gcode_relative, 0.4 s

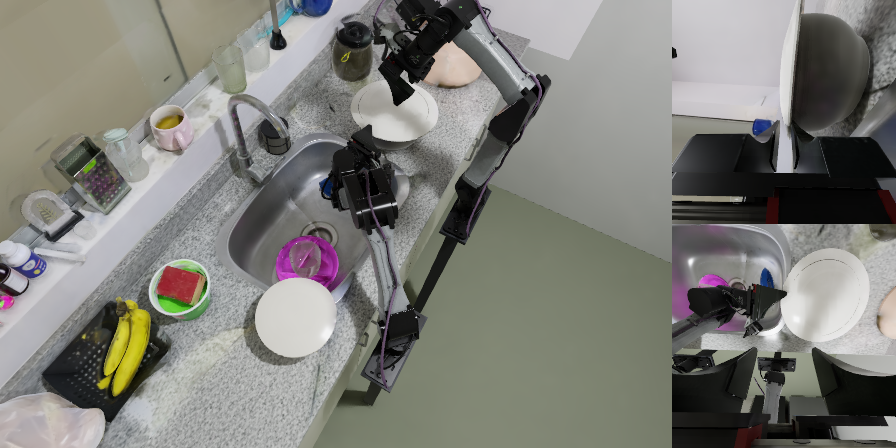R 272 -269 459, 46 3 -89, 3 -100 -1, 87. L 350 -258 271, -17 -98 10, -1 -10 -100, 17. Camera -17 549 1223, 26 -44 -86, -86 -52 0

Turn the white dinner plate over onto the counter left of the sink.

T2 G91 G1 X0.2 Y-0.6 Z4.3 A-0.6 B0.2 C0.3 S0.0
